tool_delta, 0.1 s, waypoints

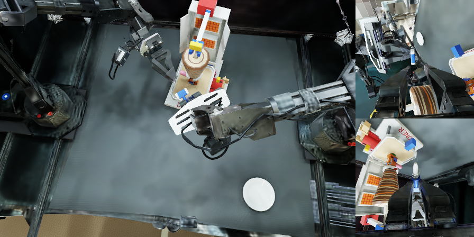R 31 600 294, -22 79 57, -86 11 -50, 7. L -9 587 359, 49 38 -78, -10 92 39, 23. Camera 802, 1 93 38, 100 -1 0

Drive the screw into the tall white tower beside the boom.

R500500500499500500493 L499492502502500500499
